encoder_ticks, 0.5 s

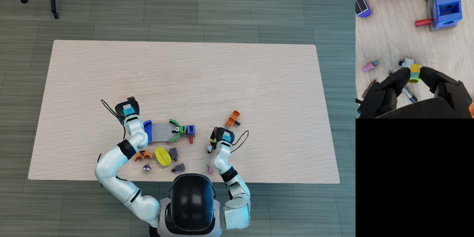R joints -31 -22 28 -6 -60 57 34, 301 -113 86, -8 32 -94, 99 -7 -10, 13, tips -10 73 124, -9 93 122, -47 42 56. L joints -110 72 -94 -10 -14 71 -17, 351 232 256, -1 0 -100, 98 19 -1, 94, tips 19 25 124, 20 136 130, 46 40 54. Camera 59 57 1200, 30 0 -95, 3 -100 1
1695,1800,2370,1984,1360,2697,2431,13,-10,73,124,-9,93,122,-47,42,56,794,2872,982,1932,1883,2851,1852,94,19,25,124,20,136,130,46,40,54

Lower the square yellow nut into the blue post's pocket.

1576,1948,2117,2246,1720,2354,2266,0,-10,73,124,-9,93,122,-47,42,56,794,2872,982,1932,1883,2851,1852,94,19,25,124,20,136,130,46,40,54
